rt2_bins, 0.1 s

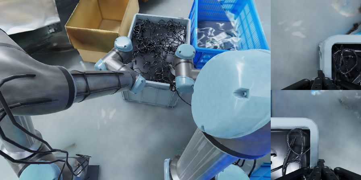R 463 -204 353, -1 1 -100, -98 18 1, 0. L 511 55 351, 0 1 -100, 98 -18 -1, 0. Camera 52 -19 1126, 45 3 -89, 1 -100 -3

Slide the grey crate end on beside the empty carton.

0 130 128 128 128 128 128 255 129 128 128 128 128 128 255
